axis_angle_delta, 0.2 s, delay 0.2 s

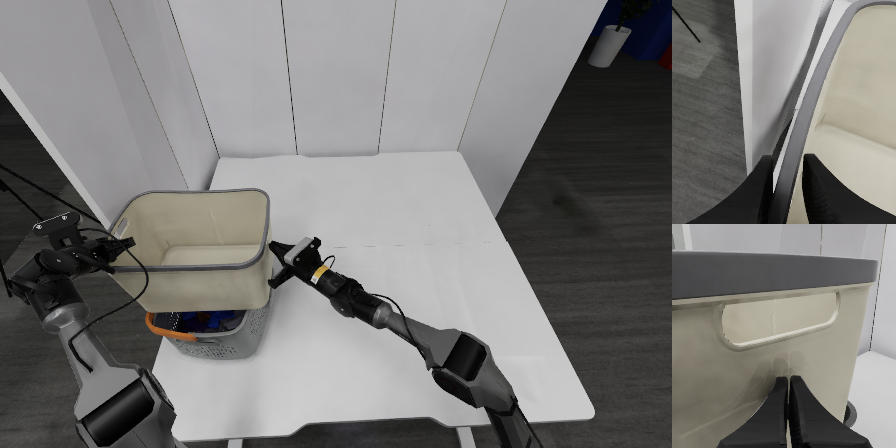R 445 197 334, 65 76 1, 76 -65 -1, 0. L 413 561 385, 75 17 -64, 32 -94 13, 16. Camera -73 72 968, 68 -3 -73, -5 -100 0

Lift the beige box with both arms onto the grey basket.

right position: -0.2 0.1 -0.8; rotation: -0.92 0.38 -0.01 1.9
left position: 0.5 -1.0 0.6; rotation: -0.34 -0.68 -0.65 1.5; gripper: 0.0
